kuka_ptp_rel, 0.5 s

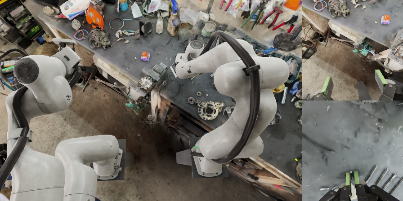R joints 2 22 8 -134 -6 155 -103, 506 -214 16, -1 0 -100, 88 47 -1, 10. L joints 5 -63 5 -160 0 127 11, 354 354 401, 50 -1 -87, -2 -100 0, 87. Camera -45 32 1088, 33 0 -94, -3 -100 -1

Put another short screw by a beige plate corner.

R: PTP_REL {A1 0.78, A2 1.88, A3 1.55, A4 8.61, A5 -1.26, A6 -6.80, A7 -3.66}
R: GRIP(10.2)
